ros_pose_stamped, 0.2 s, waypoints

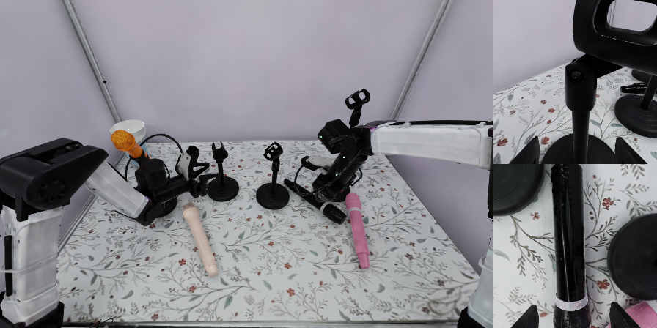R 371 -215 77, 22 11 -97, 64 -77 6, 59. L 439 138 106, 65 -75 -9, -76 -65 0, 62. Camera -91 9 579, 77 2 -64, 2 -100 -1
right_pose: {position: {x: 0.3706, y: -0.2152, z: 0.0772}, orientation: {x: -0.932, y: -0.342, z: -0.122, w: 0.014}}
right_gripper: {position: 0.0593}
left_pose: {position: {x: 0.4387, y: 0.1384, z: 0.1056}, orientation: {x: 0.670, y: -0.307, z: 0.614, w: 0.282}}
left_gripper: {position: 0.0621}

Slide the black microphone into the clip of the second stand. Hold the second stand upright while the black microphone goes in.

right_pose: {position: {x: 0.3735, y: -0.2144, z: 0.0493}, orientation: {x: -0.931, y: -0.346, z: -0.110, w: 0.018}}
right_gripper: {position: 0.0599}
left_pose: {position: {x: 0.4501, y: 0.1210, z: 0.1072}, orientation: {x: 0.678, y: -0.302, z: 0.609, w: 0.279}}
left_gripper: {position: 0.0611}
